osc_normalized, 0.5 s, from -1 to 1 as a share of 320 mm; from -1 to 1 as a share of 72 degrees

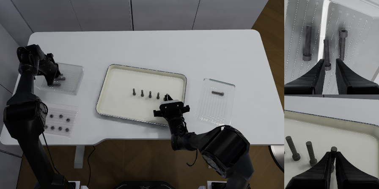R 366 -101 44, 93 15 -34, 16 -99 -1, 7. L 482 392 43, 19 -1 -98, 97 14 18, 15. Camera -14 -14 869, 44 2 -90, 1 -100 -2

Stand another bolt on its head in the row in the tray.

[0.002, -0.002, 0.000, -0.041, -0.001, -0.016, 1.00, -0.003, 0.003, -0.034, -0.014, 0.019, 0.001, 0.70]
